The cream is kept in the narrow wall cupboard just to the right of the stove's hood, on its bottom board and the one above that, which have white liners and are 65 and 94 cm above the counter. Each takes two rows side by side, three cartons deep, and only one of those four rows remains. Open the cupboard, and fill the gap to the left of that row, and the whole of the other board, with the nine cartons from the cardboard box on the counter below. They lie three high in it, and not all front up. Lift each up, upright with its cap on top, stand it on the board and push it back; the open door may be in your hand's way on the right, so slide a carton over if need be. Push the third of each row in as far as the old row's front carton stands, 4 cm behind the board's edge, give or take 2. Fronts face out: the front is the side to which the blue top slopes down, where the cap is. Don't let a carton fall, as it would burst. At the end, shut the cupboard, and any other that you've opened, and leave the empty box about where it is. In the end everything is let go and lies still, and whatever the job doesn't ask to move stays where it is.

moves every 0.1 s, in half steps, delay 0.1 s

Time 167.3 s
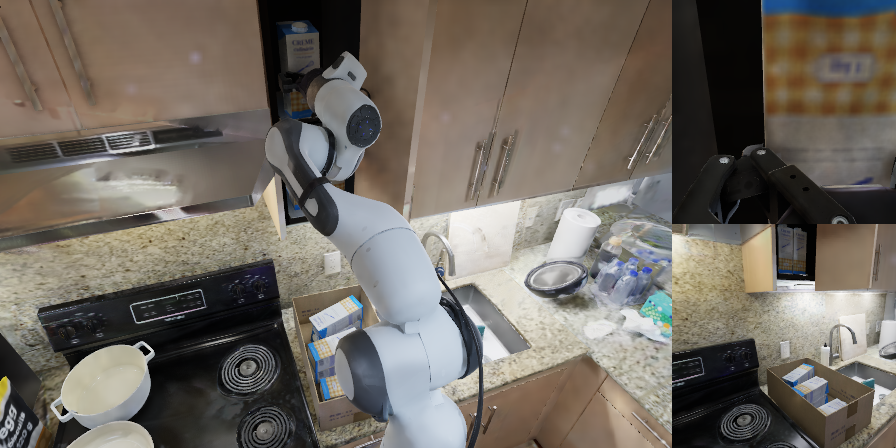C535 R477551487462494592407501462067e526615335

R510514475496500501512
R521520448496500499506
R524524454
R533530439491500498500
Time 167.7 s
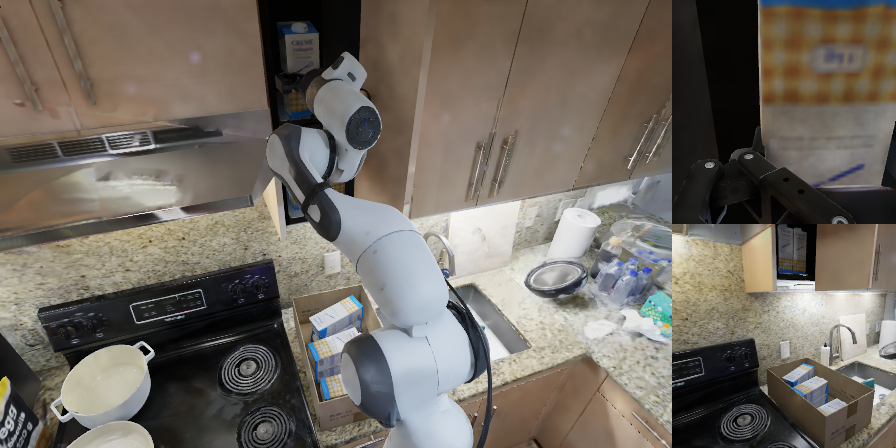C535 R478550482462494592407501462079e530615332

R539538431489500497500
R533540447489502497500
R533566468486502496500
R532590489482502495500
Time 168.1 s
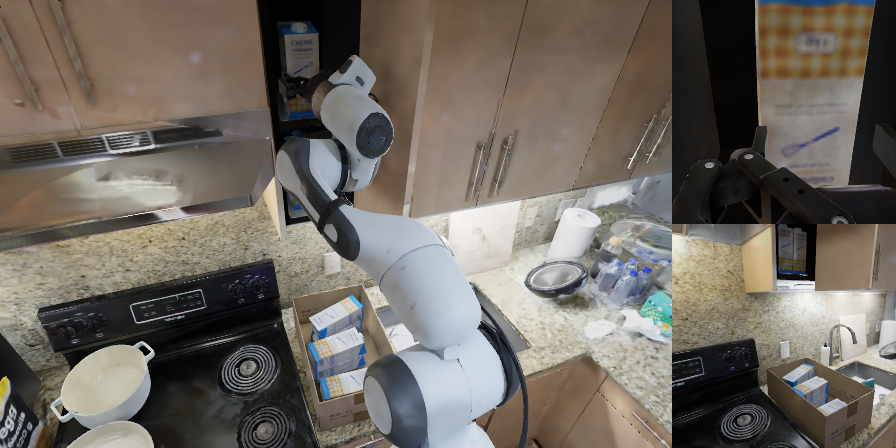C535 R480550471461495592408500461079e536615323

R534594509481504493460
R534584518481504493460
R528560525484504494460
R523542529486504496461
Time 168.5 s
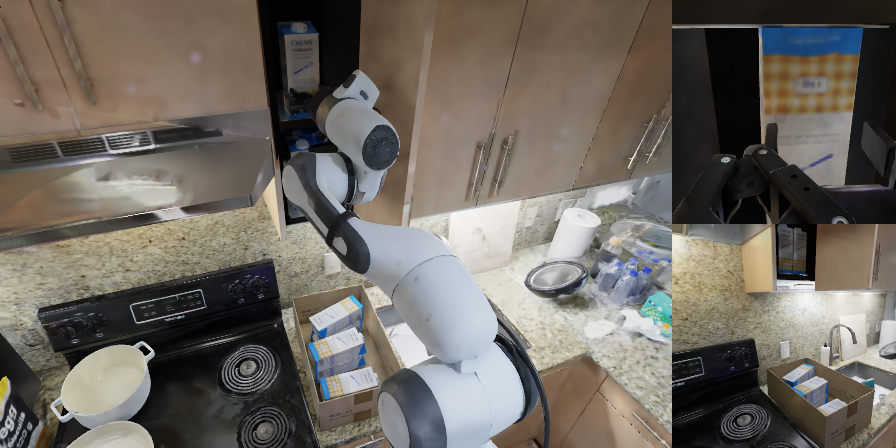C535 R482559470461500592408500461055e539615319

R517532539489504497471
R515528546491504496481
R507526562491504496490
R496522576491504496500
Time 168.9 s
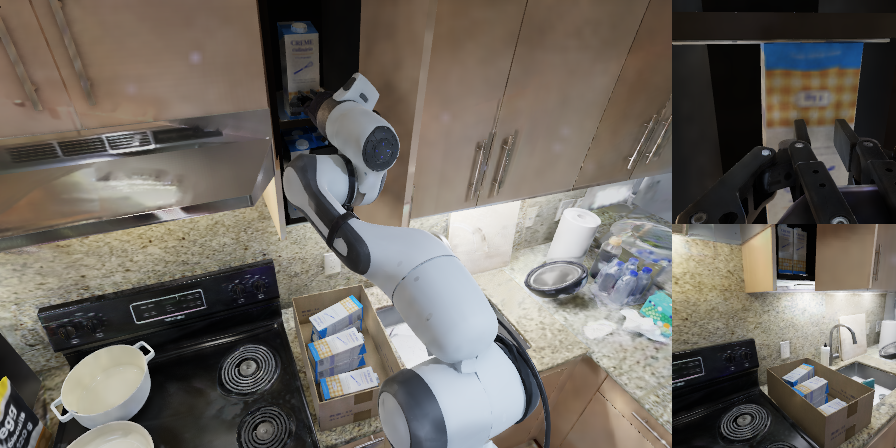C535 R482561472461502592408500461026e539615321

R485516589493502498500
R479510595495502495500
R482510584495502495500
R481512582496502493500
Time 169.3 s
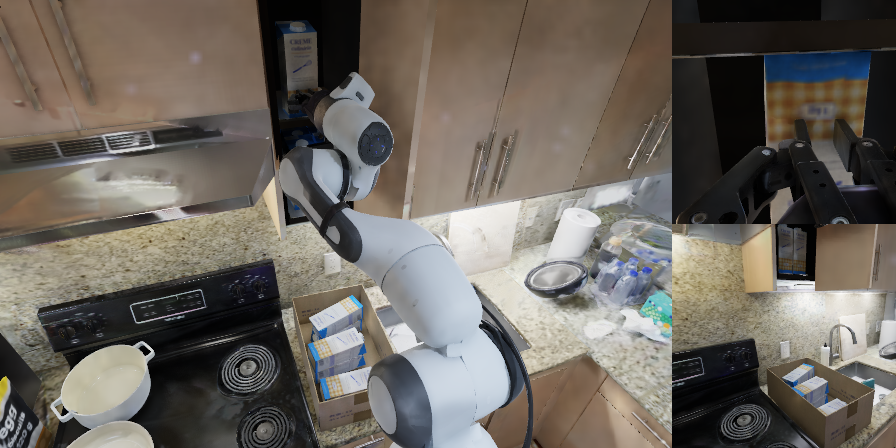C535 R479562480460502592408498461026e535615326

R484512575496502493500
R484512571496502493500
R485512566496502493500
R489512557495502491500
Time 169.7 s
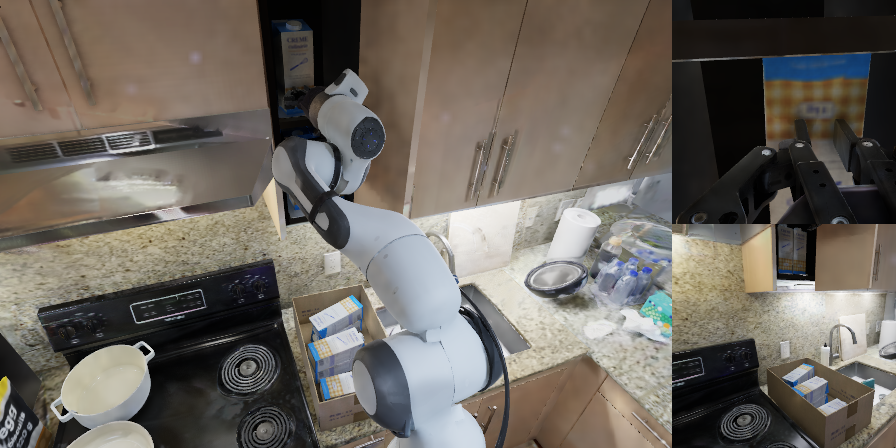C535 R477561485460502592408498460026e531615331

R492514552495502491500
R493516550493502491500
R493516548494502493500
R491516550496502493500
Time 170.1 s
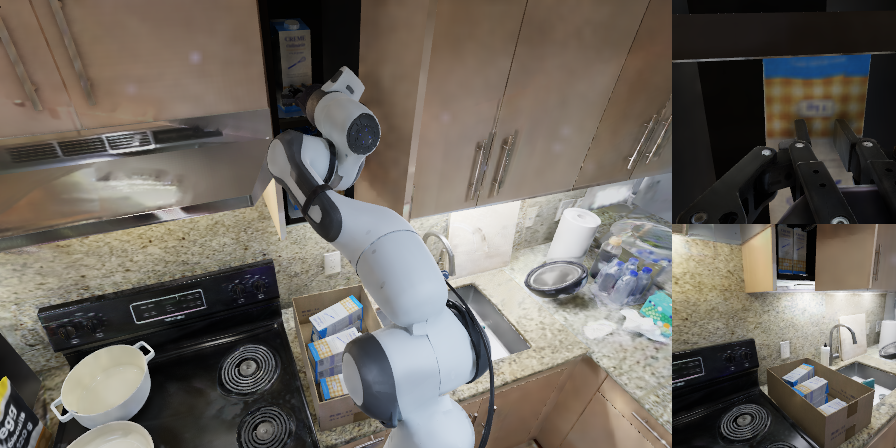C535 R475561488460502592408498460026e528615334

R491516550496502493500
R494518545495500491500
R494518539495500491500
R497518534495500491500
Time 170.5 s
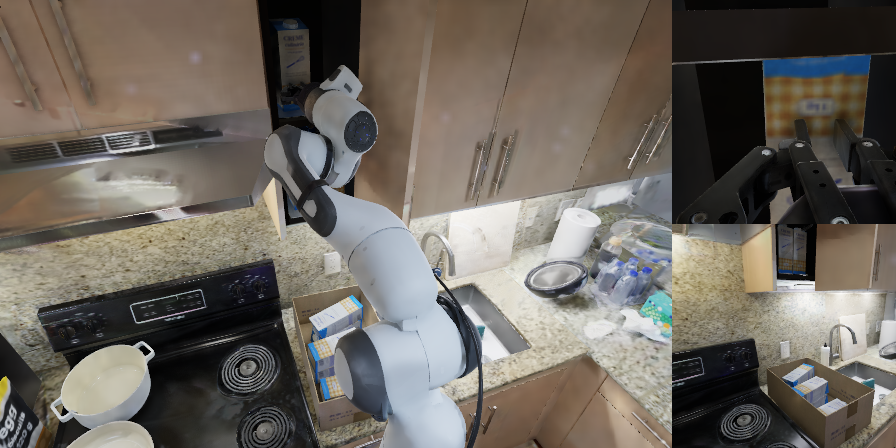C535 R474561491460502592408498460026e525616336

R498518530495502491500
R500518529496502493500
R499518527494502493500
R499518527496502493500
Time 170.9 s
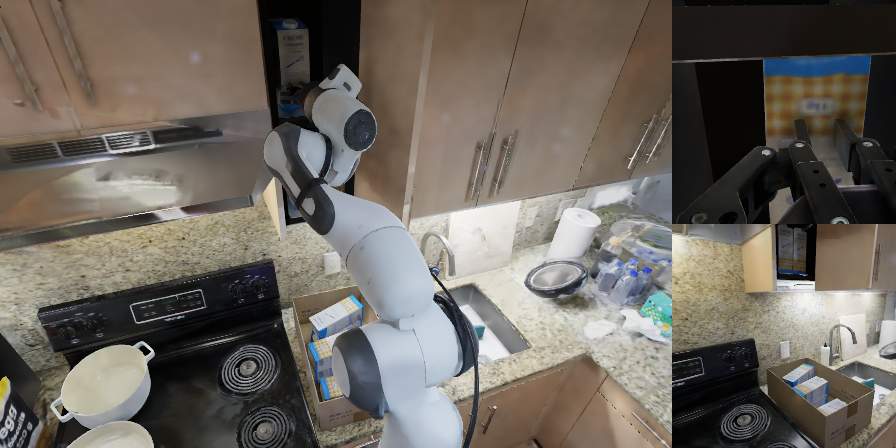C535 R474561491460502592408498460026e524616337

R501518525494500493500
R500518523495500495500
R501518518
R500512515
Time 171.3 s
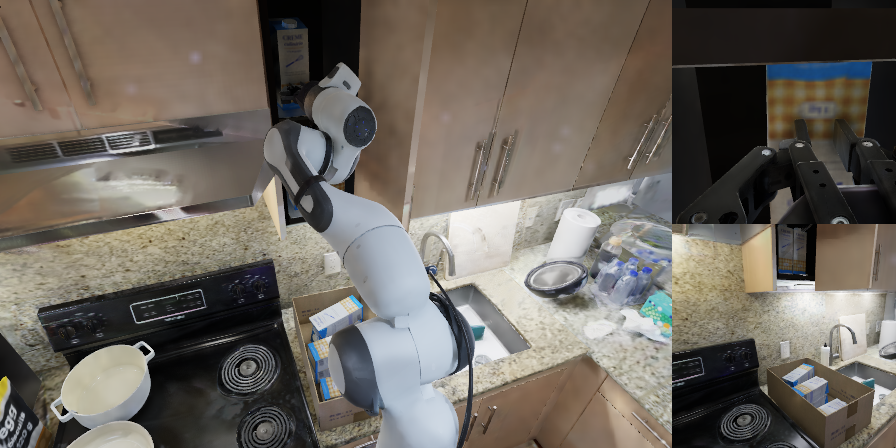C535 R474562493460505592408499460026e523616338

R500508508
R501504504
hold
hold
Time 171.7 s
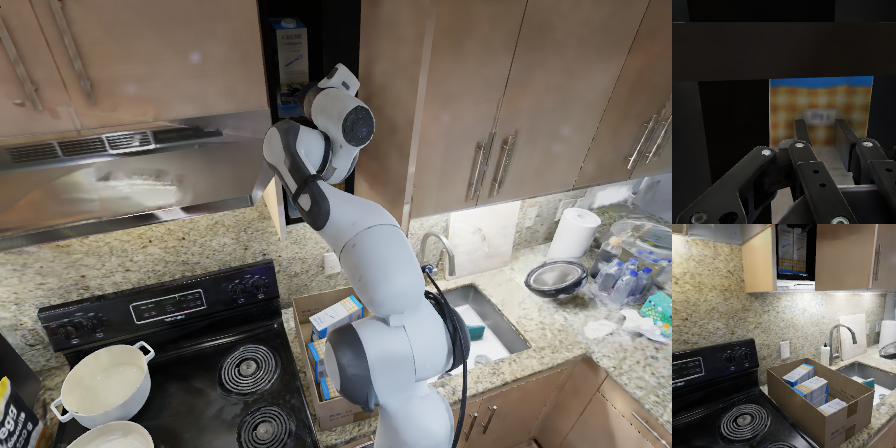C535 R474563495461505592408500461026e522616339

hold
R519502466
R535500432500502500500
R557502391
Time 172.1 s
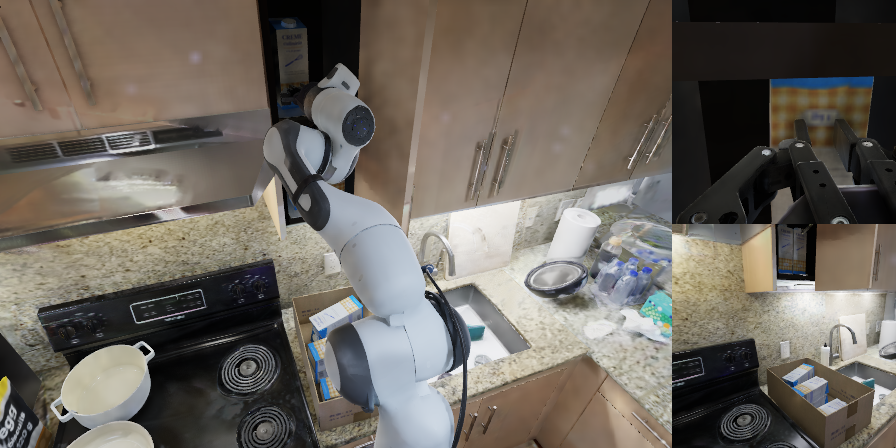C535 R475564494462506592408502462026e525616337

R571496352501502504500
R571524339490504509500
R565556337480504512500
R541606364466508514500
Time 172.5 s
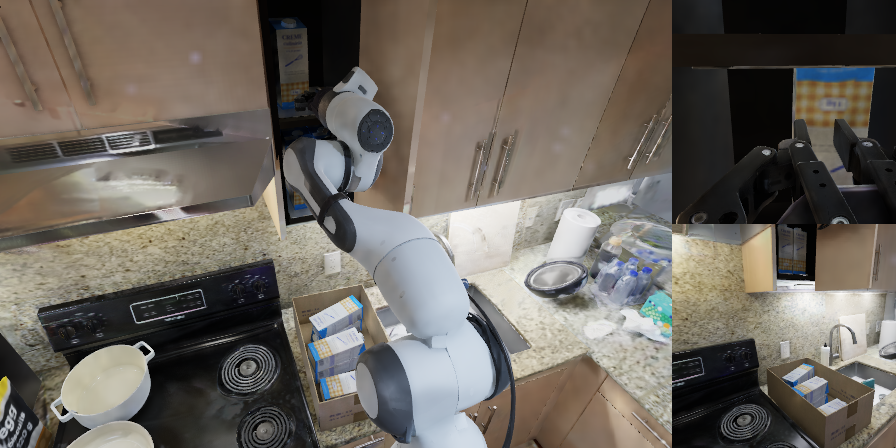C535 R487566480466511593406498466026e535615324

R524640392458512514500
R510658418456516514500
R504662439458520514500
R502660448458522514500
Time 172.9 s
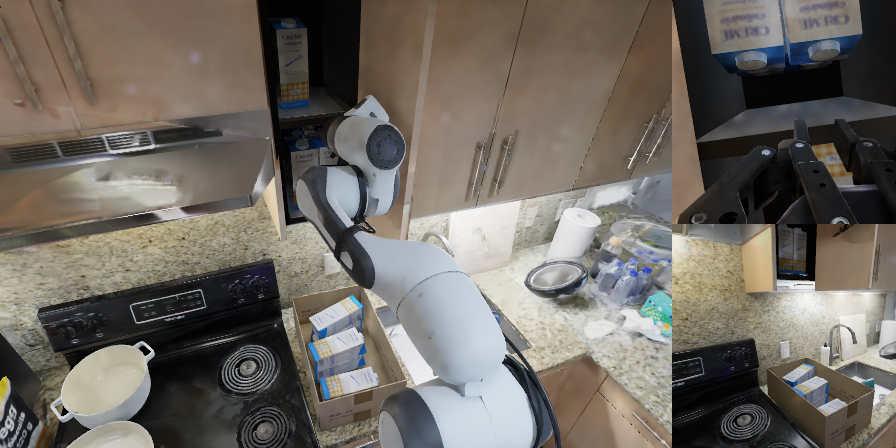C535 R490588470470532590405485473026e539615310

R504656453461524515500
R507650452463526515500
R510646454464528514500
R512644453466530514500
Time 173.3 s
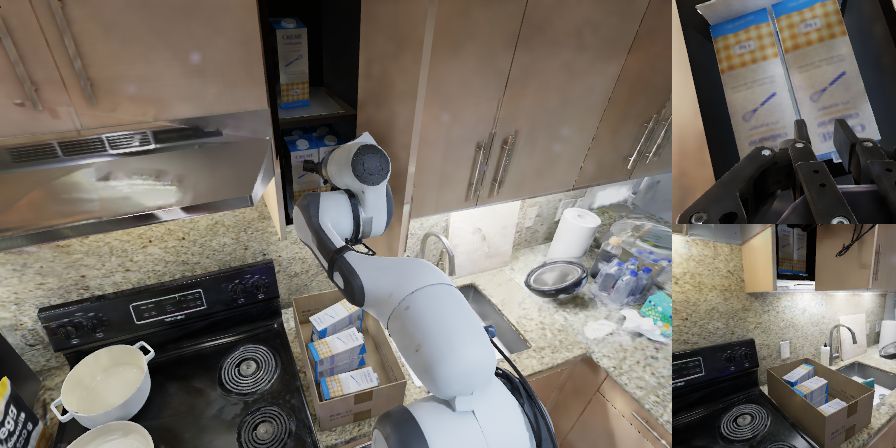C535 R491614467476551583404474489026e536616306

R514644453466530514500
R514644454468532511500
R513642457468532511500
R513640457470532511500
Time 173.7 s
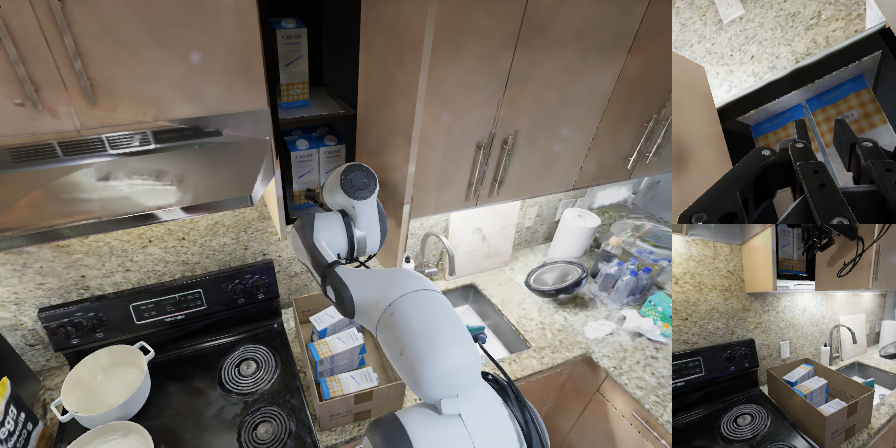C535 R492639464483566573406467508026e533616304

R512638461470534511500
R509640466472536510540
R508640471471536508540
R504642476471536508540
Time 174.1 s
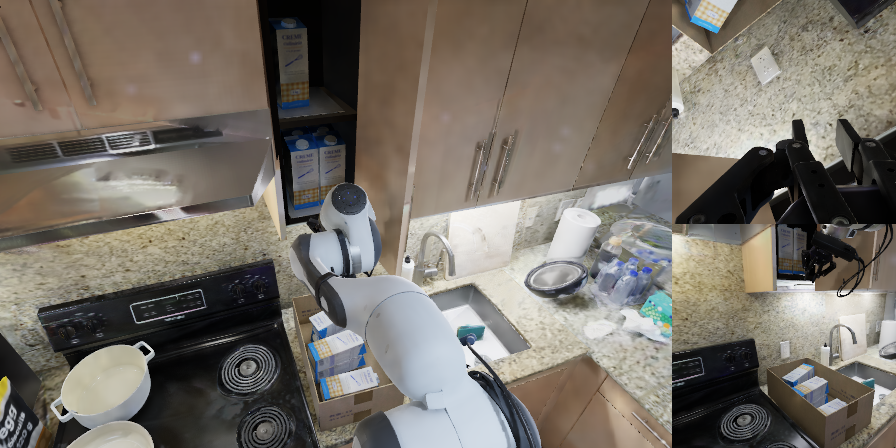C535 R494663459489579560410466528038e530615306

R503642482473538508540
R501640489473538508538
R498642494473540508529
R498640499472540506519
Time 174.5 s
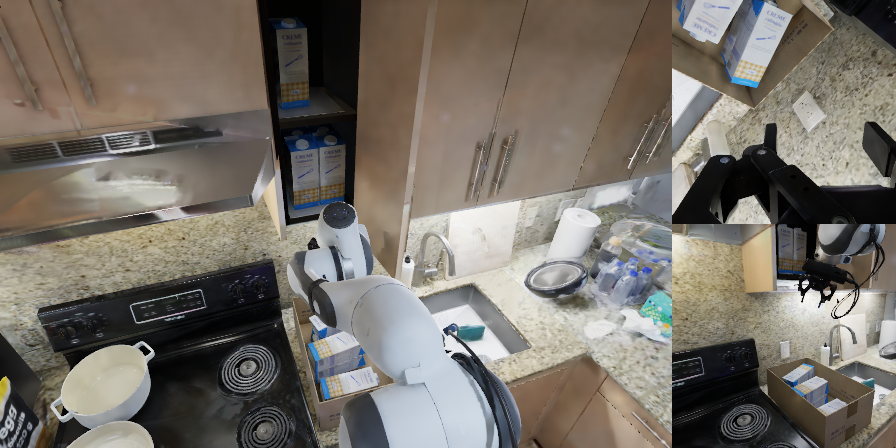C535 R494687457494588546418469549076e527615313

R497640503474542505510
R500640506474542505500
R505640509474544503500
R513636515474544503500
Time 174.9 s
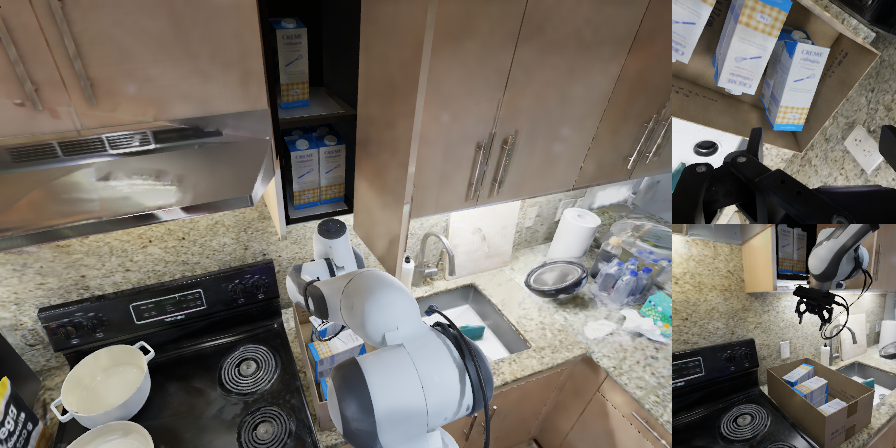C535 R494712456498595530431477568086e523615327

R519634524476544503500
R523628529476542503500
R523624531478542502500
R519600530482536501500
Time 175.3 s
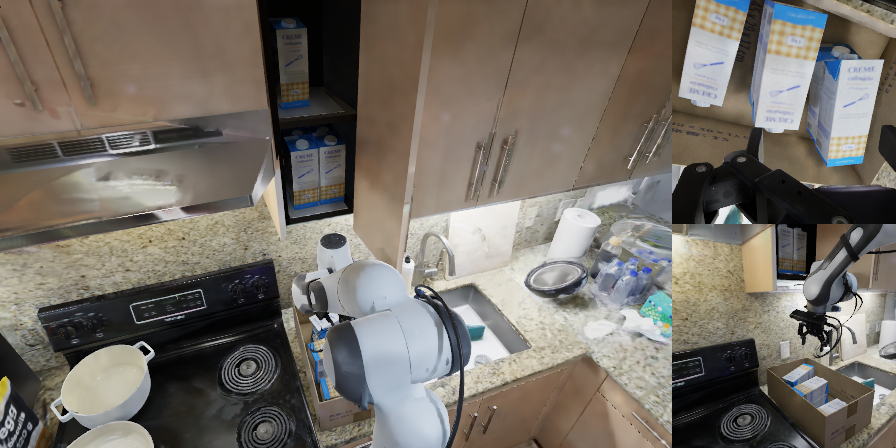C535 R498735457500599514447488584086e522618343

R516580529486532502500
R509540525494522500500
R502508520499514498500
R496486514504508499500
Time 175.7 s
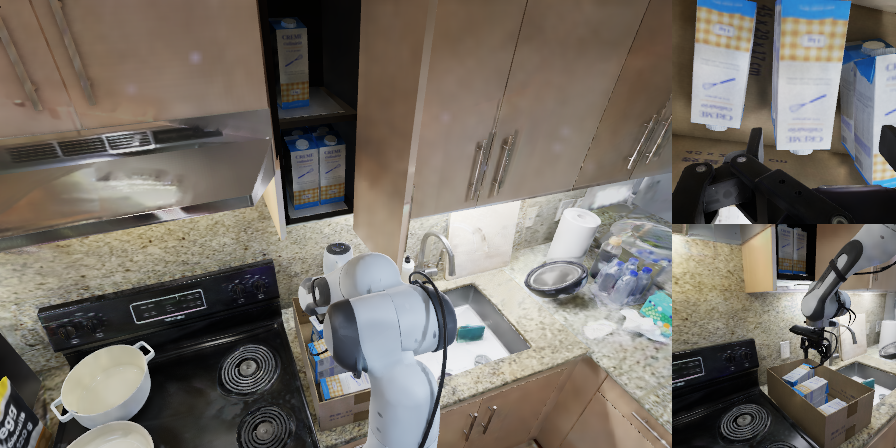C535 R501748459500600506456495590086e521621354

R494476510506506498500
R495474505506506498500
R495476504506506498500
R496478501503504497500
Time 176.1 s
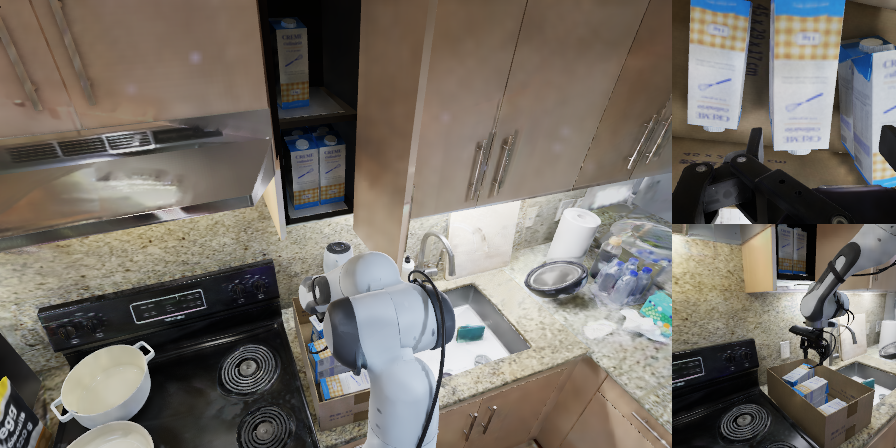C535 R500747461500600507458494590086e521622355

R498484499
R499488496
R503494495
R503500497
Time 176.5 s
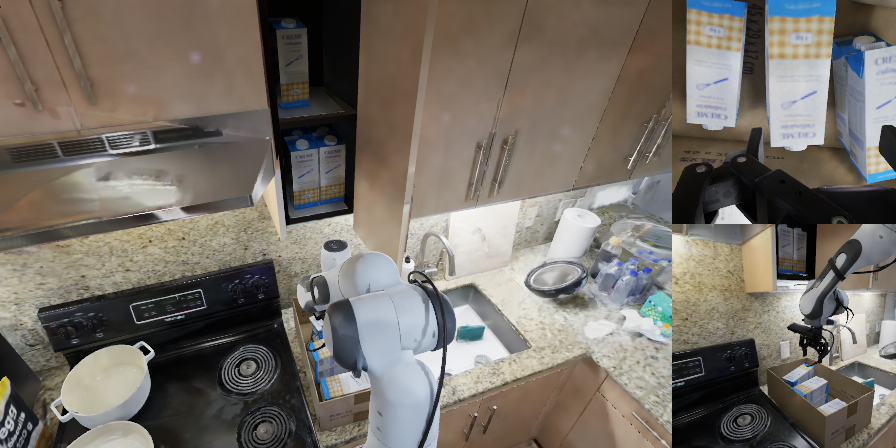C535 R500744461501600508459493591086e521621354

R505504496
R503504497
R501504496
R499504496
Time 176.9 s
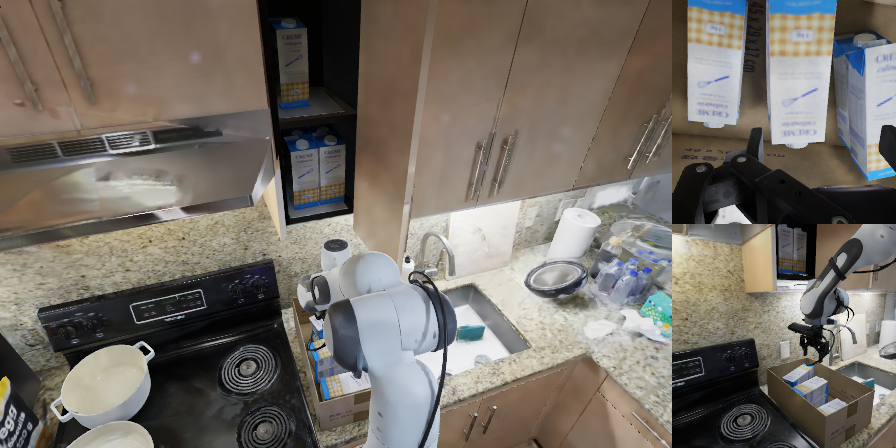C535 R500744461502600508459494591086e521621354

hold
hold
hold
hold
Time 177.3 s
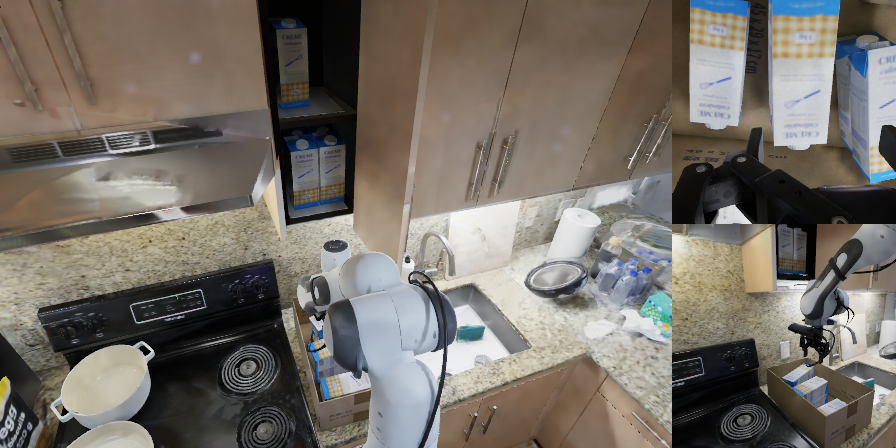C535 R500745460502600507459494591086e521622355

hold
R500540506497500505500
R500582508491500507500
R501624518489500511500
R498652530486500518500
R496648538489498520500
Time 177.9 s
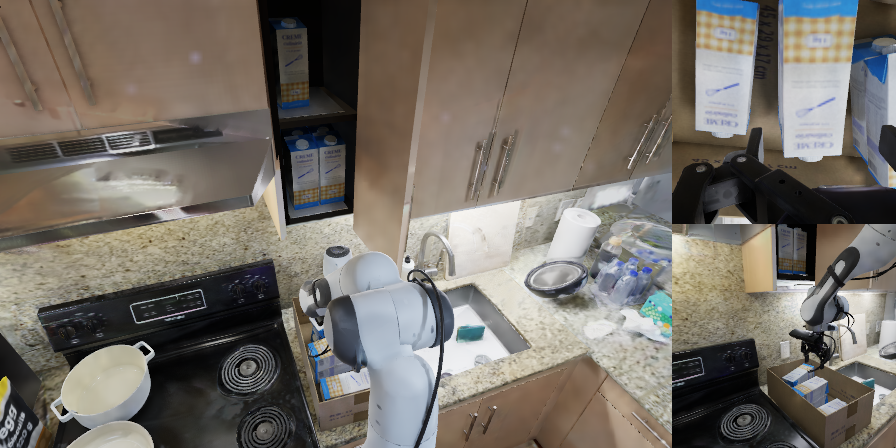C535 R501757458499600502460498592086e522625361

R493634543491498519500
R488604541494498516500
R483580536497498513500
R481562530501498512500
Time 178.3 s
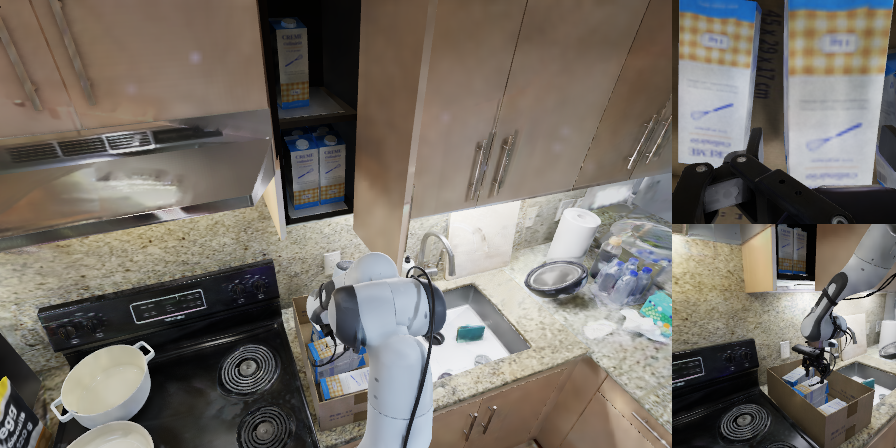C535 R502774460493600496460501592086e523633373

R480552526501498510500
R484548523501498510500
R487548520501498510500
R487550520503498510500
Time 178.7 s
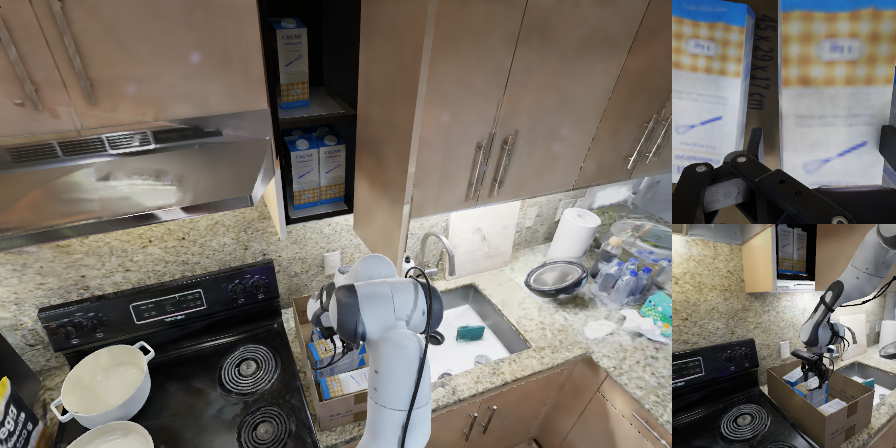C535 R501778461491599495460501592086e524636376

R486556518502498508500
R486562518500498508500
R484568517500498508500
R486566516500498508500
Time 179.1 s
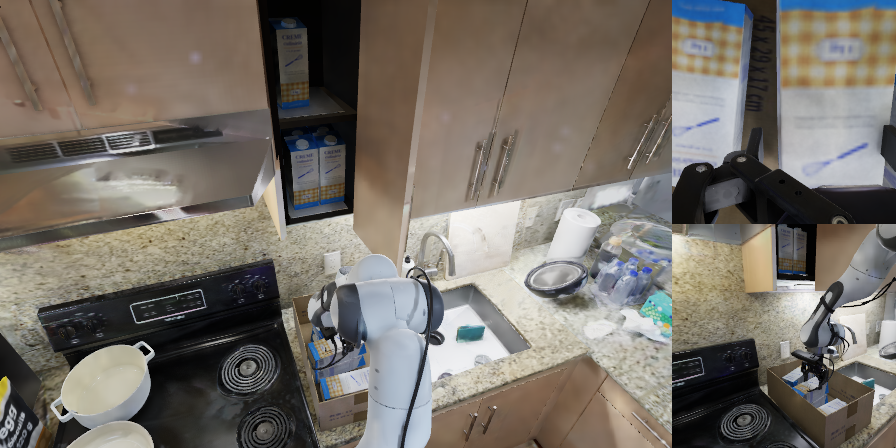C535 R500780461490599495460500592086e524637378

R489556513500498506500
R494536514502498506500
R496522516
R496514516
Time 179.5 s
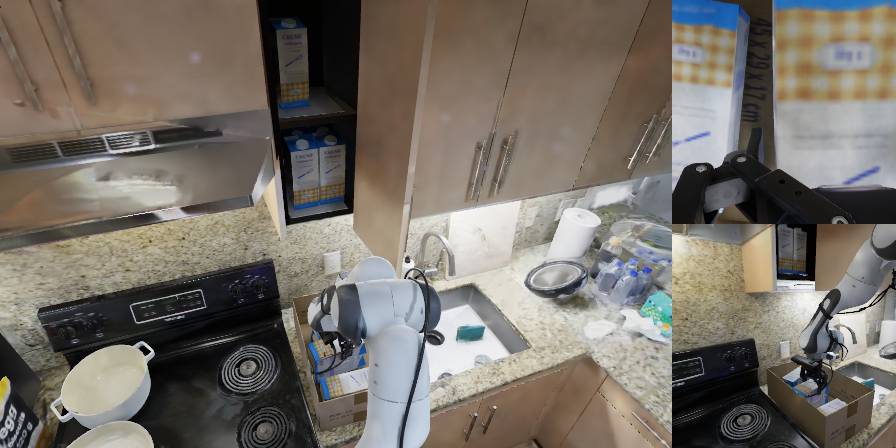C535 R500785461489599494459501591086e524641381

R496514516
R496514514
R496512509
R497508505
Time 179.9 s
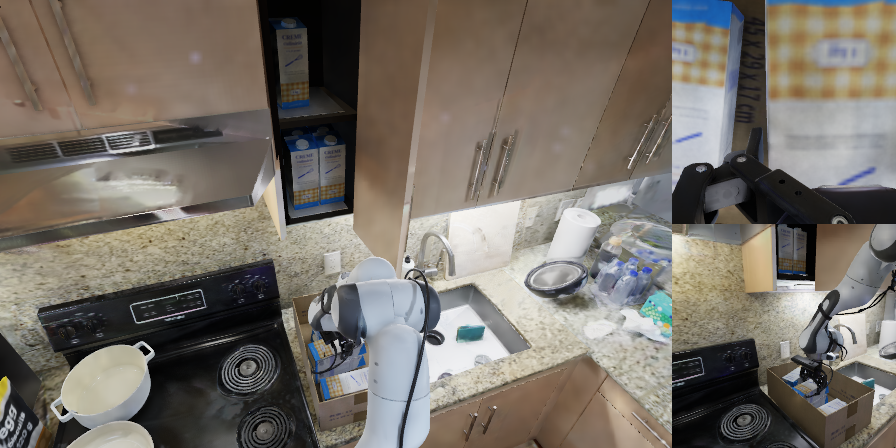C535 R499787463487599495459499591086e524642382

R499502502
hold
hold
hold
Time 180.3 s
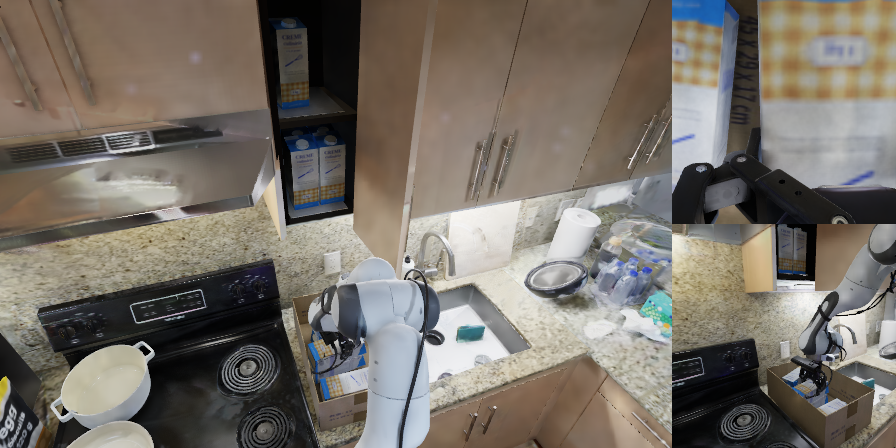C535 R499787463487599496459498591086e524642383

hold
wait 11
R501498496498500501460
R501498496498500501460
R501500496498500501460
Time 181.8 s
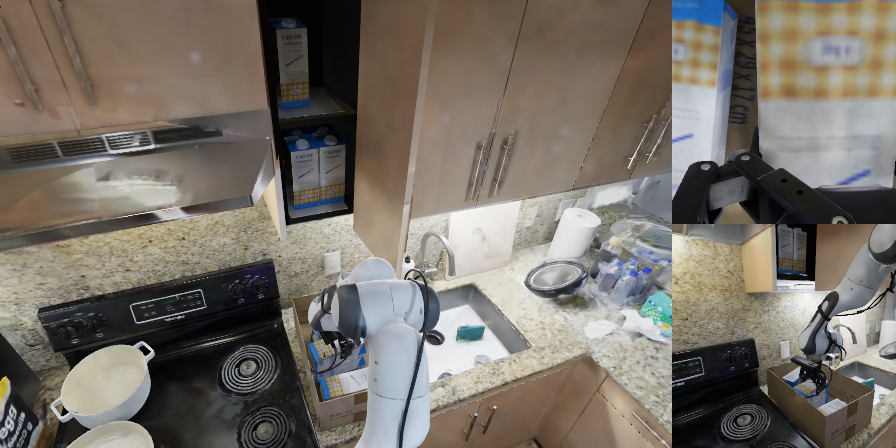C535 R499787463487599495459499591073e524642382

R498500501500500500460
R498502501500500500460
R498502501500500500460
R498502501500500500460
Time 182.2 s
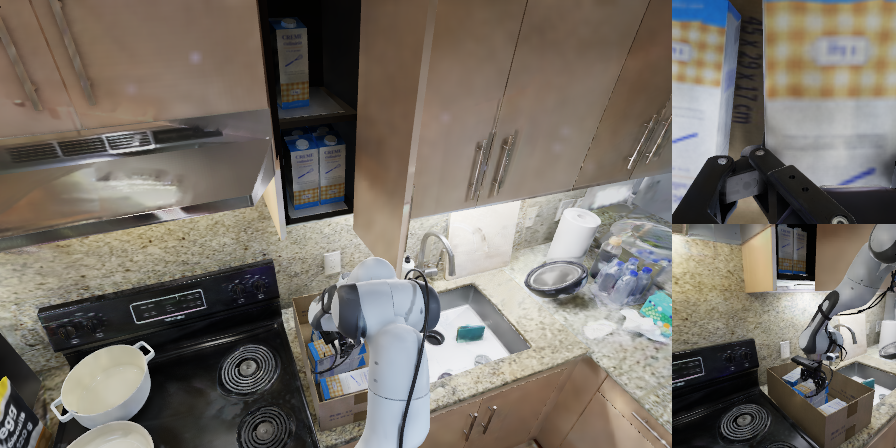C535 R499787463487599495459499591068e524642382

R498502501500500500460
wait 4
R498474501
R498446501
R498448501
R498448501
R501452502
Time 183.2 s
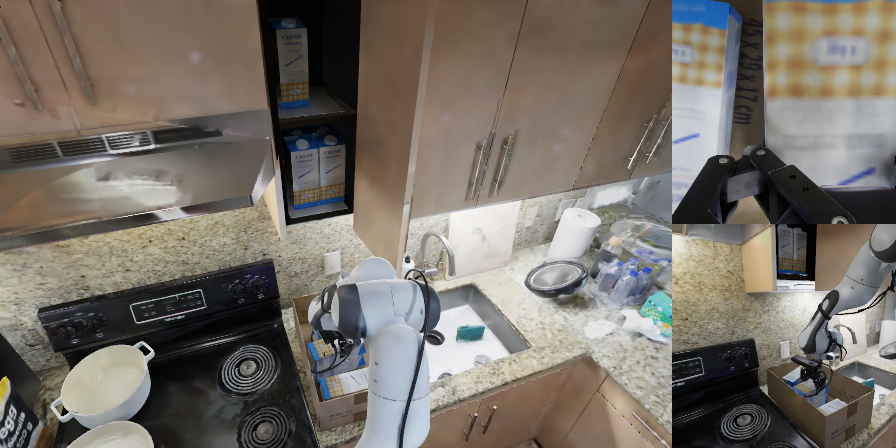C535 R499786463486599495459499591067e524641382

R503454503
R503456503
R505456503
R505458503
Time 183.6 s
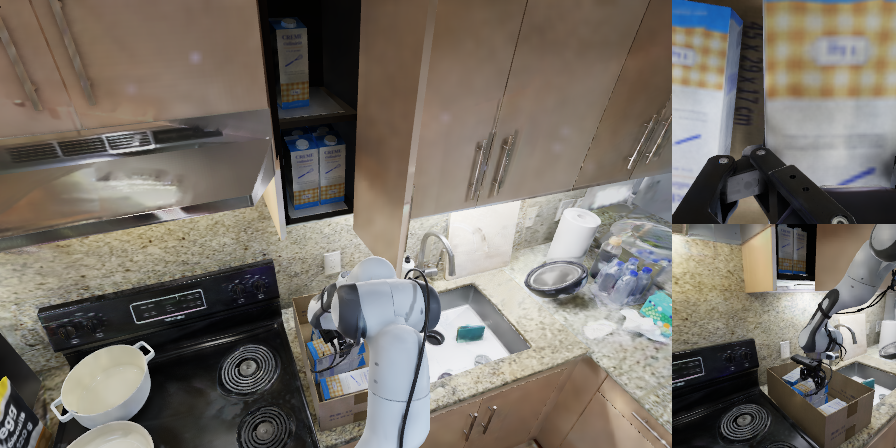C535 R499784463486599495459499591067e524640381

R505468503
R504484501
R504498499
R504508499
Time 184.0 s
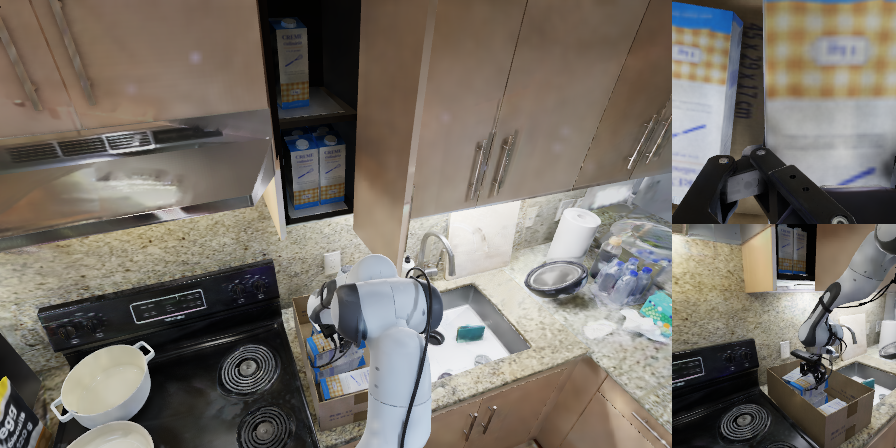C535 R499779463487599495459499591067e524638378

R502510501
R502508506
R502506508
R501506510
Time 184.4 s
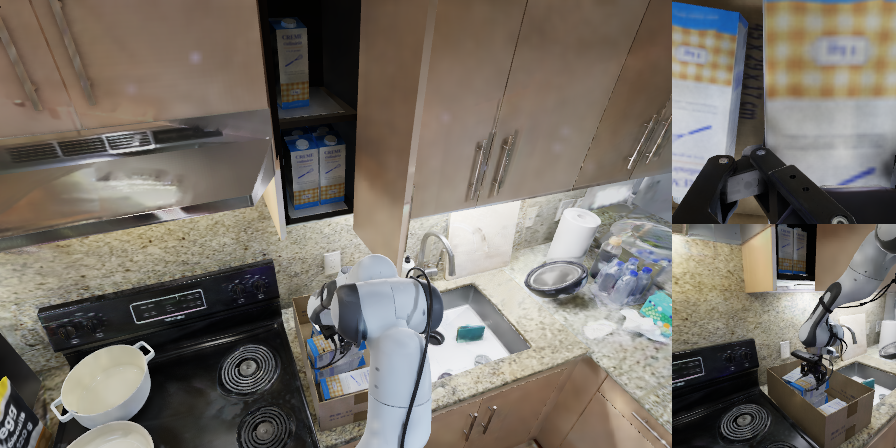C535 R499779462487599495459499591067e524637378

R498506509
R498504509
R498504509
R498504509
R498502509
R498502507
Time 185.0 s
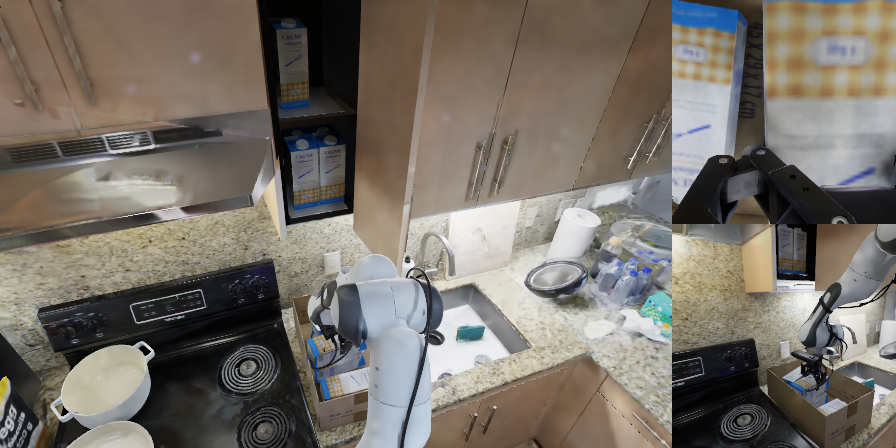C535 R499780462487599495459499591067e524638378

R506484507501500498490
R514464504503500495490
R517426501506500490490
R519390495510498485490
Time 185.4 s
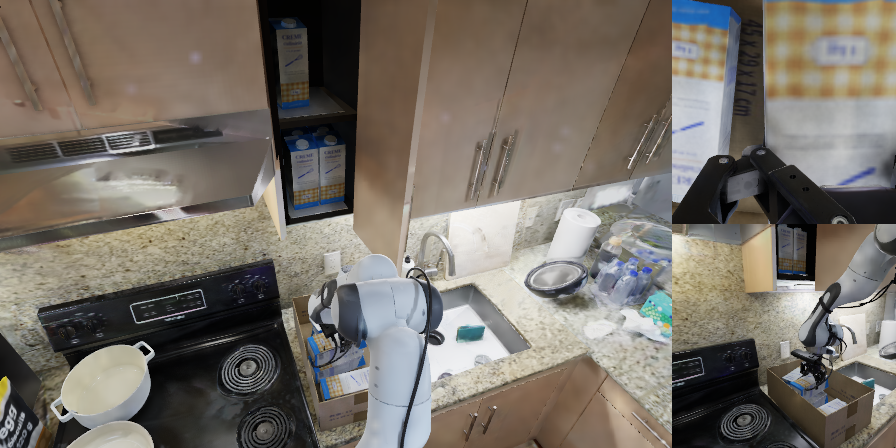C535 R500778465487599497459498591067e524636377

R507354479514492482490
R493332458517488479490
R483324438517484481490
R489372437510488485490
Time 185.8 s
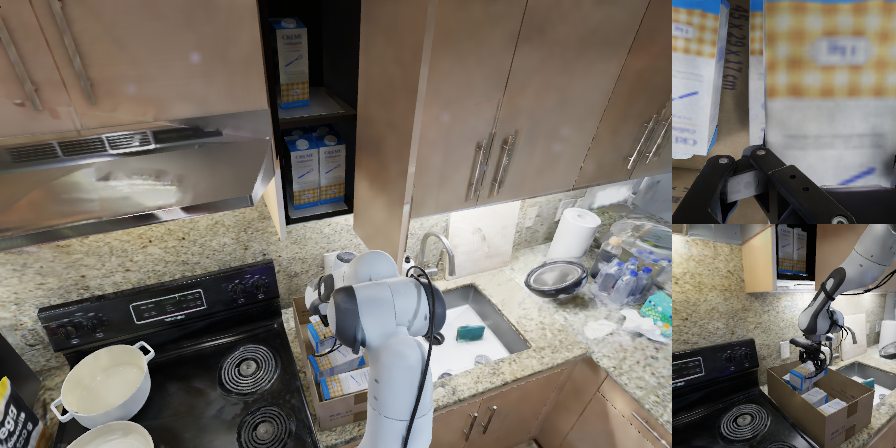C535 R498758467493600506454492588067e522629367

R494376433511486487490
R499376436513482488490
R499360438518478489490
R497342437522474490490
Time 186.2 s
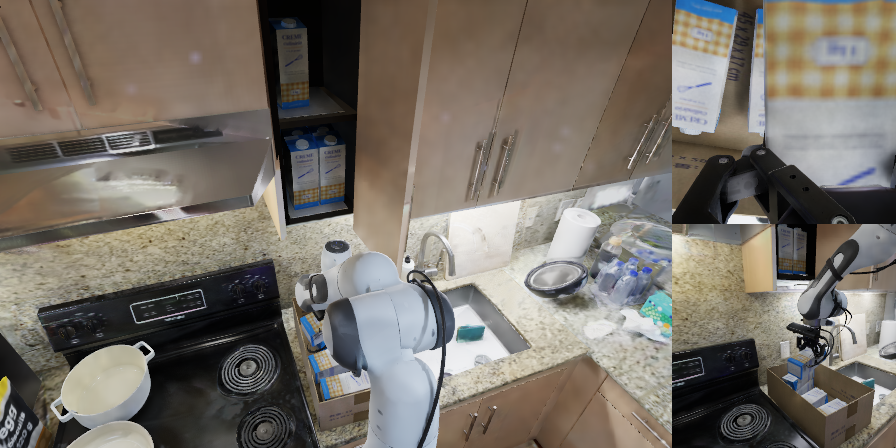C535 R495740462496599513447487584067e521620350

R494330433524470489490
R493328431524468489490
R495330431524468489490
R498334432526468491490
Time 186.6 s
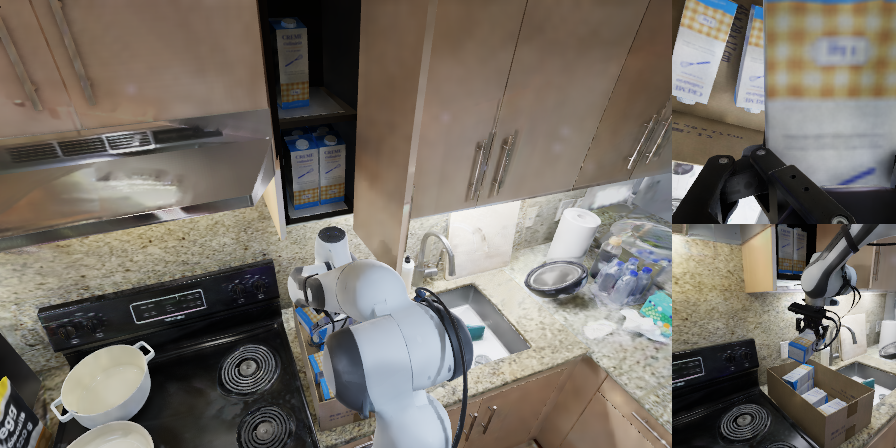C535 R493716456497597524436480574067e522615331

R498336434528470490490
R499338438529470492490
R500336440529470492490
R499336444531470491490
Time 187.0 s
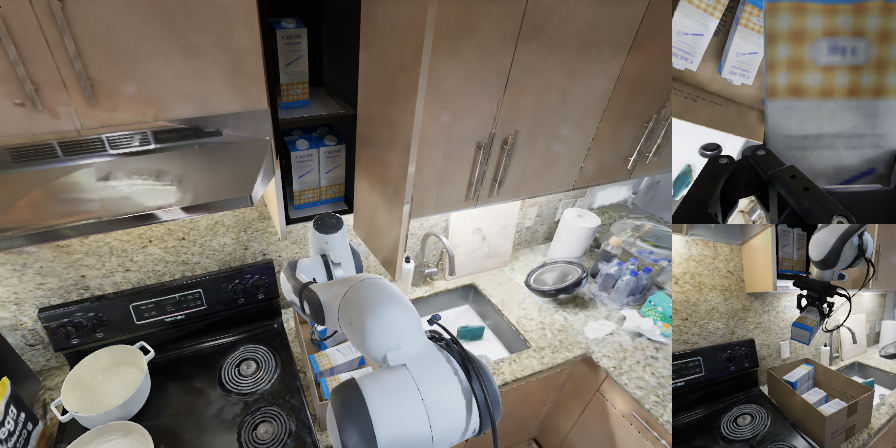C535 R491693449497593536425474561067e524615311

R500334448531470491490
R501334458533470491490
R504332468533470491490
R505330482535470490490
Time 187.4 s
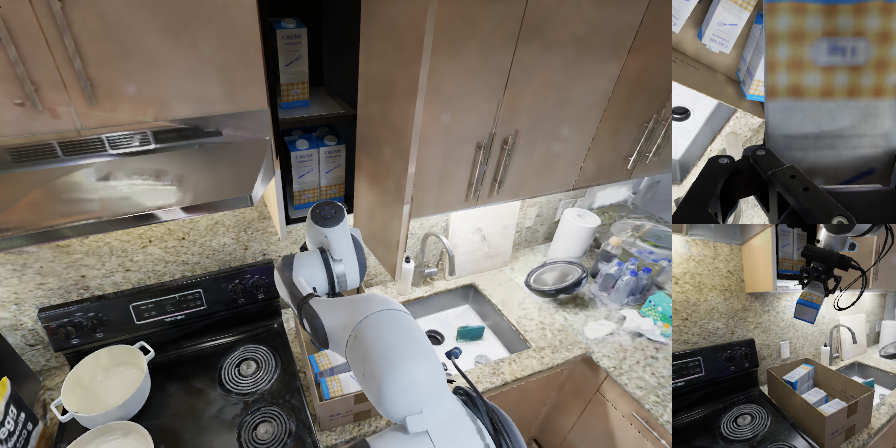C535 R490670443494587549417468546067e528618296

R507324494535470490490
R508320506536470488490
R510318512536472488490
R509318518537472485490
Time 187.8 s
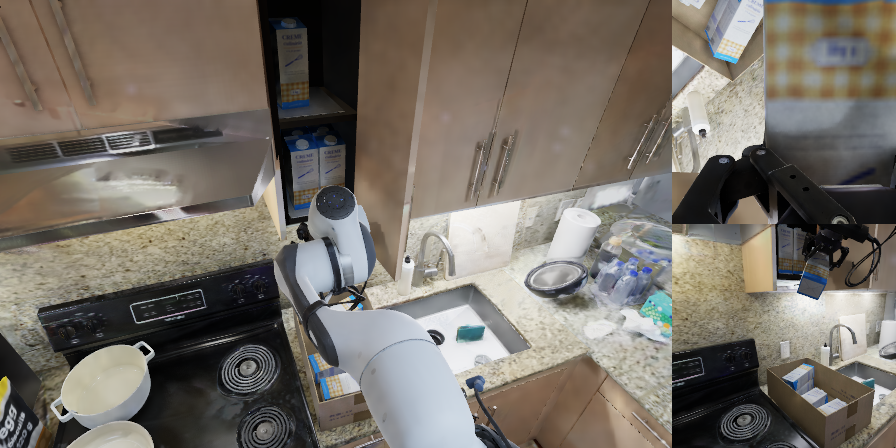C535 R490646441489578562411465528067e531621288

R508318523537472485490
R508318527539474485490
R505318532539474485490
R504316536541474484490
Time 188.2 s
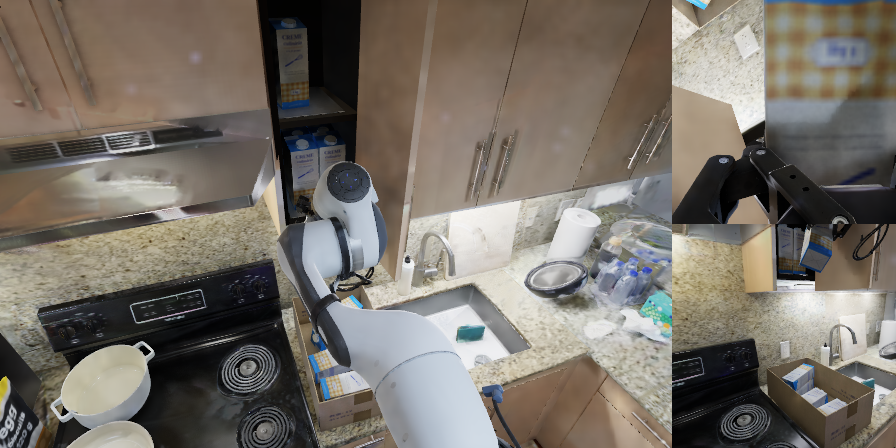C535 R491623441484567572406467511067e534622287

R501314541543474484490
R499360542534482488490
R495360549536482488490
R491352557538480487490
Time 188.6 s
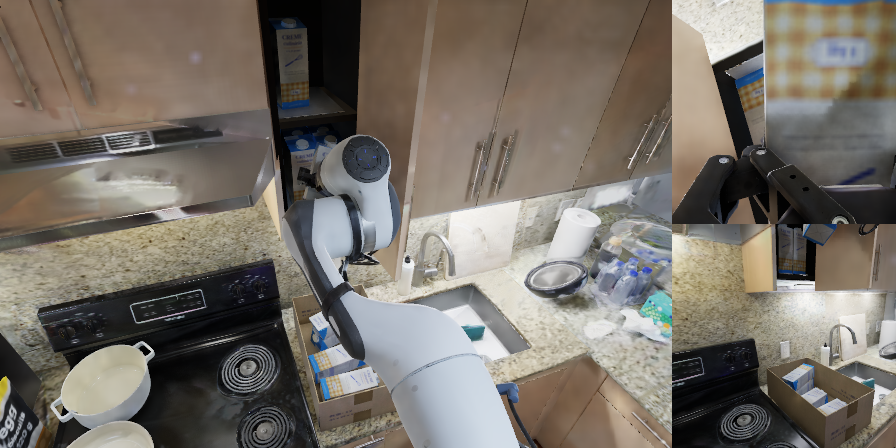C535 R492603442479557580405471496067e536621289

R486330562544478486490
R489360557537484490490
R487354558539484489490
R483348565540484487490
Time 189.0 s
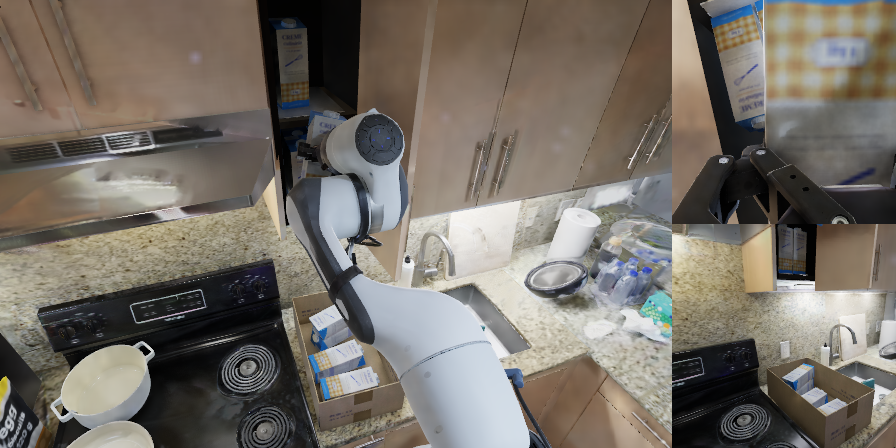C535 R491585445475546585404476484067e538619294

R479328572546480485490
R479360566537484490490
R475356573539484491490
R470350579543484490490
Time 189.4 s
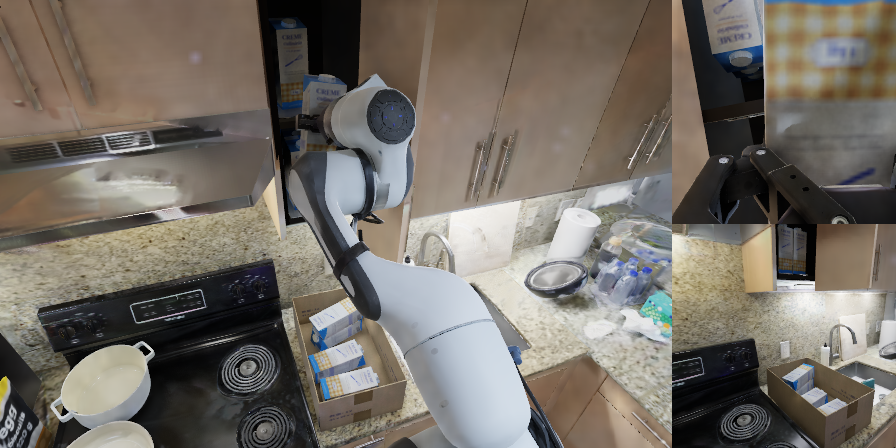C535 R491568449470534589405485474067e538617301

R470376571537488492490
R467364574541488491490
R463350577545486490490
R466374565539490491490
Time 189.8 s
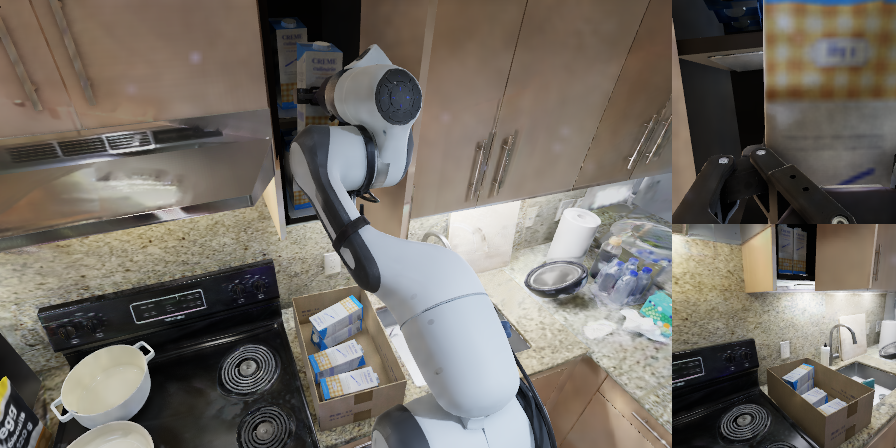C535 R489552455465522591406493465067e536615309

R471406554529494494490
R474440542521498494490
R476458534516498498490
R481466528514498498490
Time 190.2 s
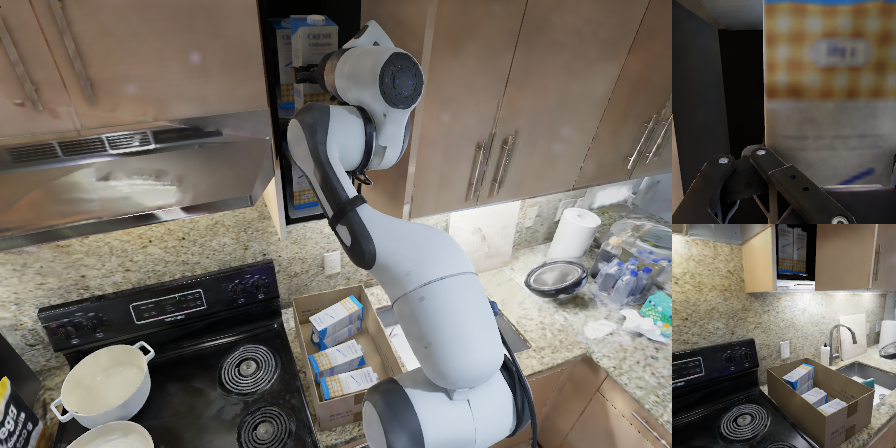C535 R487545459463517591407497463067e534614316

R482468526514500498490
R486474523512500499490
R488482518508500500490
R494492510
